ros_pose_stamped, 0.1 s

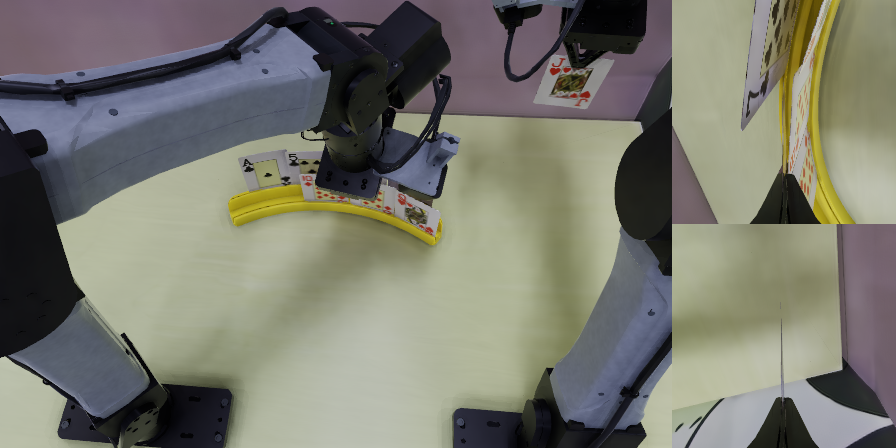R 380 -241 227, 10 -12 -99, 98 -18 12, 0. L 289 -6 122, 30 -4 -95, -94 19 -30, 1. Camera -39 -24 611, 46 7 -89, 8 -100 -4
right_pose: {position: {x: 0.3802, y: -0.2412, z: 0.2269}, orientation: {x: 0.767, y: 0.637, z: 0.000, w: 0.081}}
right_gripper: {position: 0.0005}
left_pose: {position: {x: 0.2893, y: -0.0063, z: 0.1219}, orientation: {x: -0.627, y: 0.764, z: -0.111, w: 0.103}}
left_gripper: {position: 0.0008}

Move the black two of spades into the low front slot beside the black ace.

right_pose: {position: {x: 0.3803, y: -0.2412, z: 0.2270}, orientation: {x: 0.767, y: 0.637, z: 0.001, w: 0.081}}
right_gripper: {position: 0.0001}
left_pose: {position: {x: 0.2889, y: -0.0069, z: 0.1299}, orientation: {x: -0.627, y: 0.764, z: -0.113, w: 0.104}}
left_gripper: {position: 0.0000}
